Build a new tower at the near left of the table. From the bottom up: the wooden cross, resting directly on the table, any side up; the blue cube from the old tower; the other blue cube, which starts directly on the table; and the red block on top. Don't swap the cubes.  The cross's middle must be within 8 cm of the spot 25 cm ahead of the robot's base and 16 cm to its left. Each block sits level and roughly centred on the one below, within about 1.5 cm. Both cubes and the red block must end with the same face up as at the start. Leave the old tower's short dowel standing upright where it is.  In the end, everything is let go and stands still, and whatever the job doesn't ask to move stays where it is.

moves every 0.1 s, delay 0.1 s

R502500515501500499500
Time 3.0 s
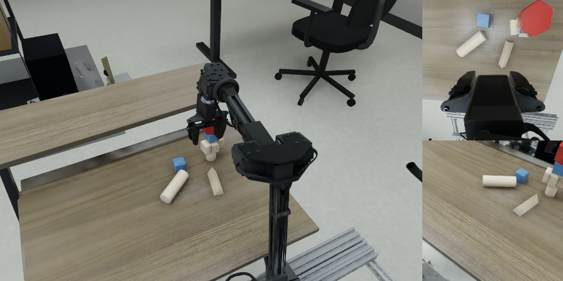C543 R498625385491599494412489454056

R505500530502499497500
R507502537502499496500
R509506535501499495500
R508505525501500496500
R506505520500500496500
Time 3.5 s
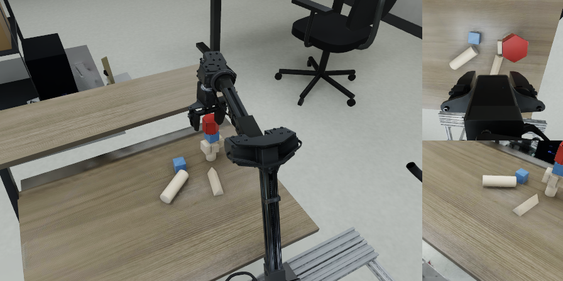C543 R499625398493600497412493453056

R505502519500499497500
R506502518501499497500
R506504515501500497500
R505503512
R504501509
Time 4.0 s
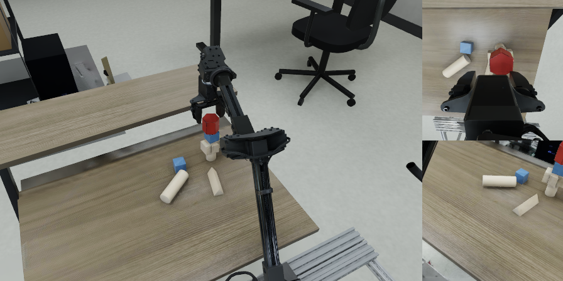C543 R500625406496600499412496453056

R505502508500499497500
R505501508501499496500
R504501509501499497500
R503502508501499497500
R504502506
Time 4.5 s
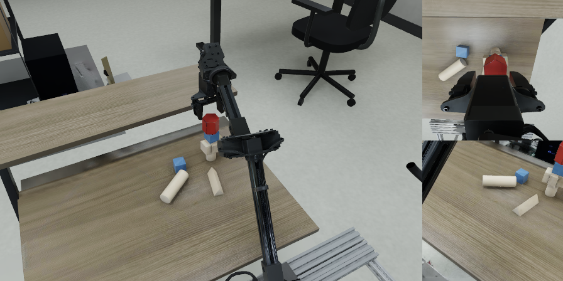C543 R500625410498600500412499452056

R504502502
R503500501
R503499501
R503499501
R503499501
hold
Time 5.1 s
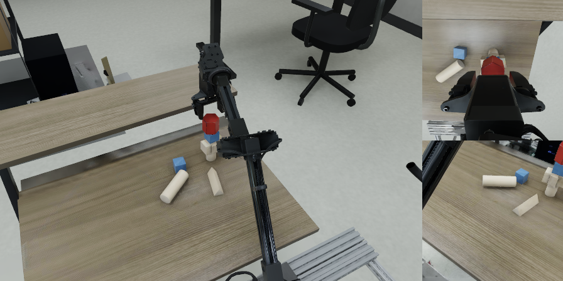C543 R501626410499600500413500452056

hold
hold
hold
hold
R501512500501498500500
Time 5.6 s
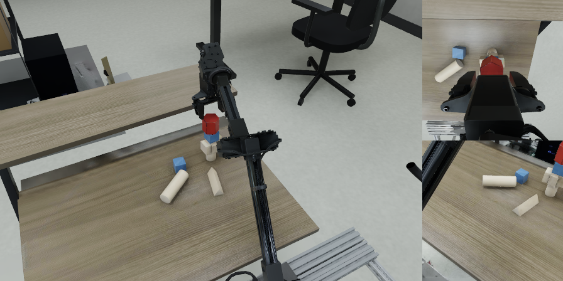C543 R501626410500600500413500451056

R500524499503496501500
R500522497502497501500
R500512497
R500503499
R499504499
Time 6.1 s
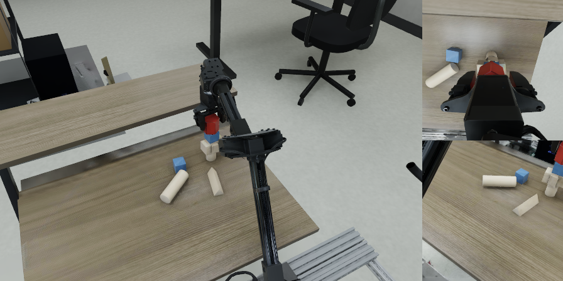C543 R502635410500600502414501448056

R499502499500500500479
R499500500500500500479
R498500500500500500488
R498500500500500500495
R499501500500500500495
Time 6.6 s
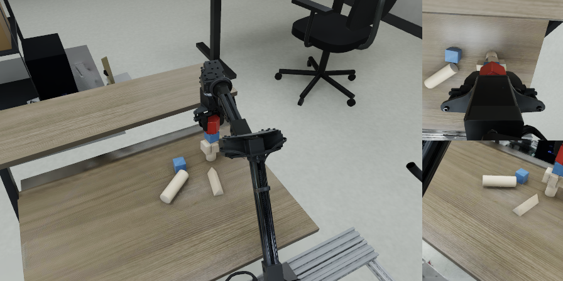C543 R502636410500600501414501448040

R499501500501500501495
R500479499501500501505
R499457499
R499467501
R499491502
R500502500
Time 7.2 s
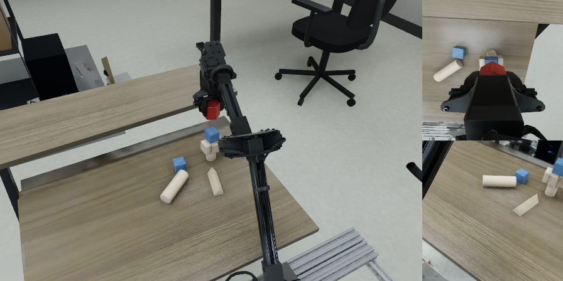C543 R502624410499600504414502448040

hold
hold
R497502489
R495502479
R493508472
R492506472
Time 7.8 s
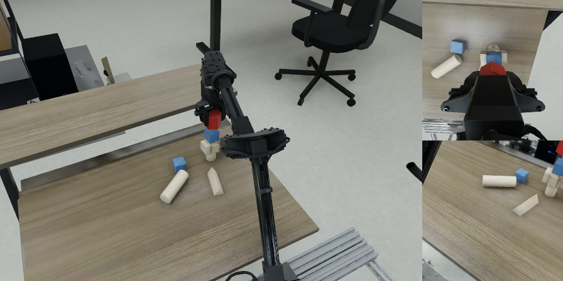C543 R503629405500600501414501450040

R491512470500500501500
R490515471
R490515472
R490516471
R490516472
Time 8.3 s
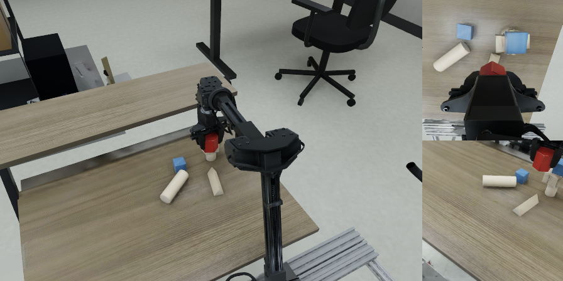C543 R500638392501600500413500450040

R490516471
R490517471
R490518471
R490518471
R490518472500499501500
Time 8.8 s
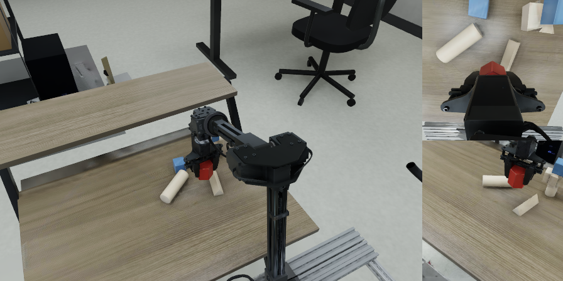C543 R497648379501600500413501450040

R490518472
R491517475
R493511482
R494510488500500502500
R495511490
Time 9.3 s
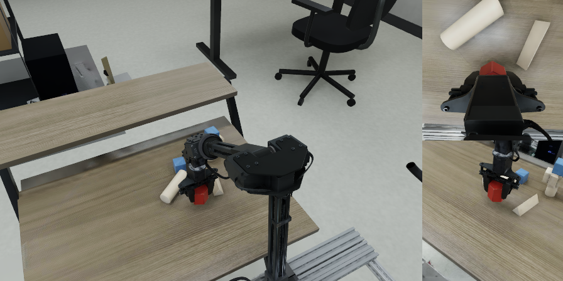C543 R494657368500600500414500449040

R496512490
R496510491
R496507493
R497507495
R498508498
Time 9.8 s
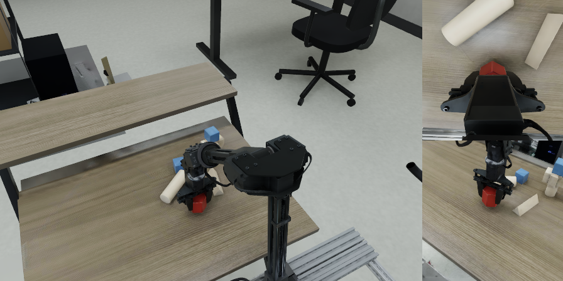C543 R493660365500600501414500449040

R498508498
R499507497
R499506497
R498506498
R498505498499501501517
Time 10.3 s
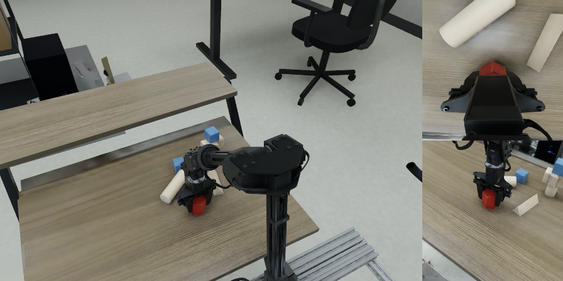C543 R493662365499600502414500449040

R498503497499501501517
R499502497499501500511
R499502498
R499502498
R499503497
R499502498
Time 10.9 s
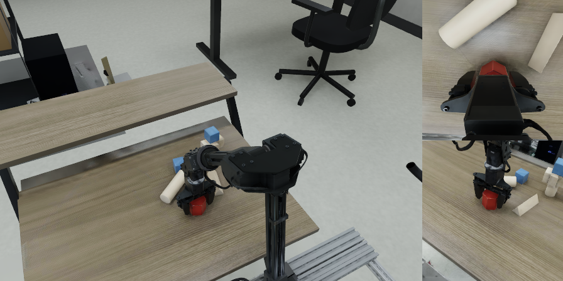C543 R493663365499600501414500449056

hold
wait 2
R499485502
R498471505
R499462508
R499459513503500502500
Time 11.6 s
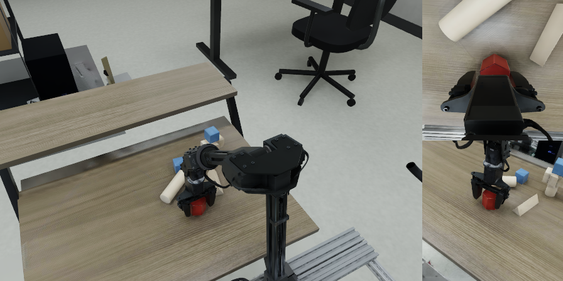C543 R493658364501600497414499450056

R502463517503499501500
R504465523
R507471528
R510475531
R512481534501500499500
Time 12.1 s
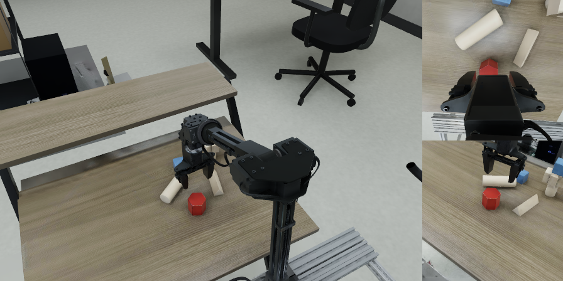C543 R493642374499600500415499448056

R513486535
R513490535
R513490536
R513490536500500499500
R513491535
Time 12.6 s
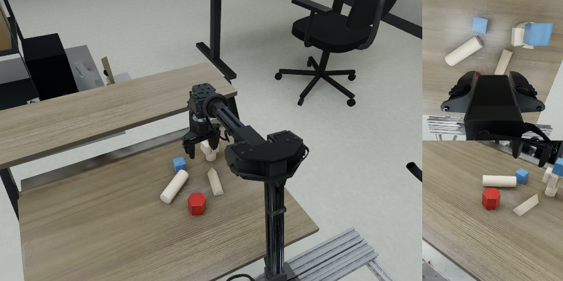C543 R496636388498600501415499447056

R514493536
R514495535500499498500
R514505534
R514513532
R511525520
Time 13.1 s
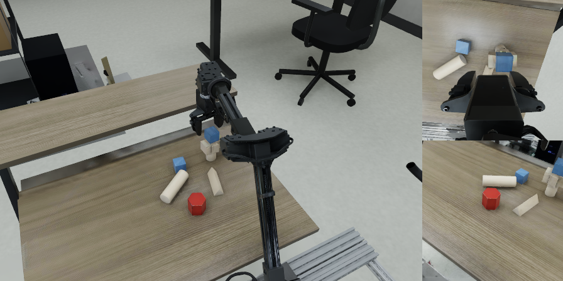C543 R500634405498600501416499446056

R509531511
R506523504
R505516501
R505509501
R505505501
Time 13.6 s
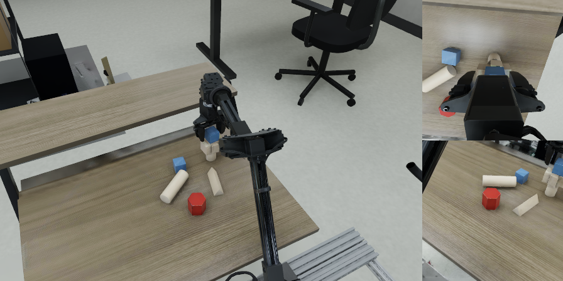C543 R501644409499600501416499446056

R505503501500500499469
R504500501500500499469
R504499501500500499482
R505499501
R504499502
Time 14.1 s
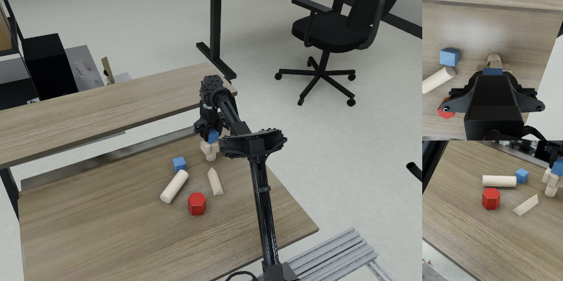C543 R501645409499600500416499446030

R504500501
R504478501501499499506
R503455501
R501464502
R500485503
R500495501
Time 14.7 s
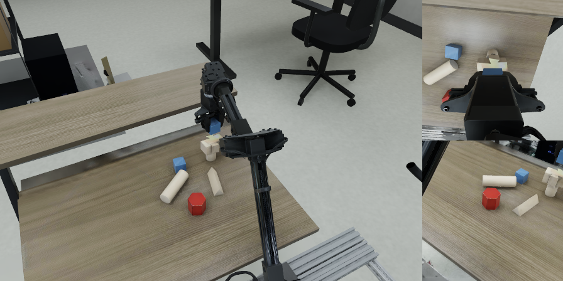C543 R502637409500600499416499446030

R500496500
R500495500
R501496500
R500497500
R500497501
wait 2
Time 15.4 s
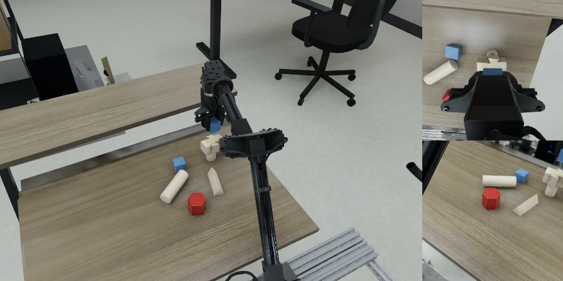C543 R502636409500600500416500446030

hold
R498503486500496500500
R495506472500492500500
R493505465500491500500
R492501465501491501500
R491502464501490501500
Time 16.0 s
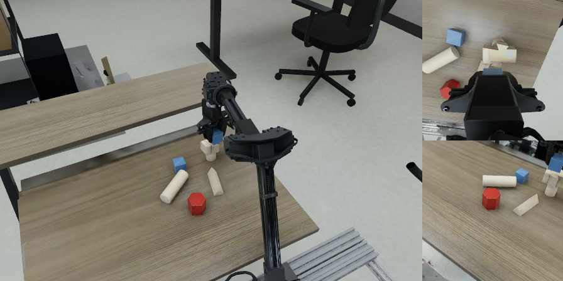C543 R503639398500600498421499438030

R491504464501490501500
R491505464501490501500
R491505464500490501500
R491505464500490501500
R491505464501490501500
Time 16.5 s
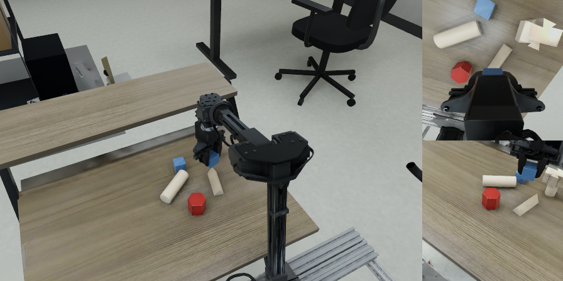C543 R500642381501600498433499426030

R491506463501490501500
R491506463501490501500
R491506463500489501500
R491507464500489501500
R491508464500490501500
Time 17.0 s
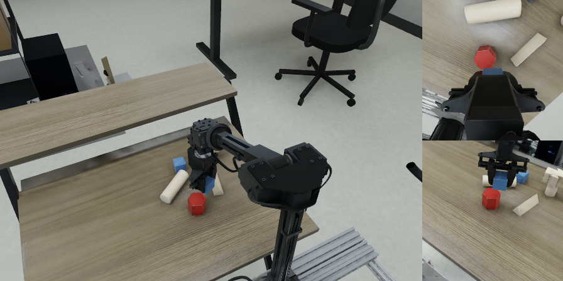C543 R497646364501600498446499416030

R491508464500490501500
R491511464501489502500
R492514465501489502500
R493518468500490501500
R494521473499491501500
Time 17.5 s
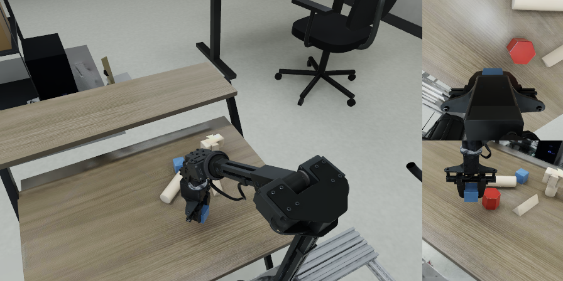C543 R494652348500600499461499408030

R496517481499493500500
R497516487499494501500
R498517491499495501500
R499517491498496500500
R499515492498497500500
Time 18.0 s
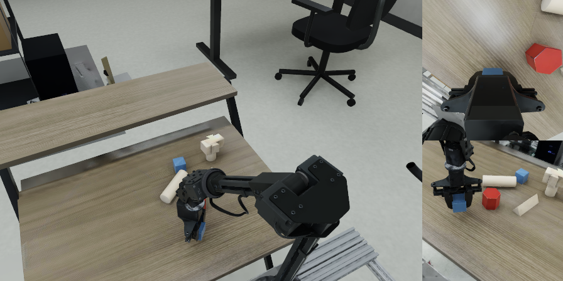C543 R493658343499600501471501404030

R500512493
R501511494
R500510495
R500511495
R500509496
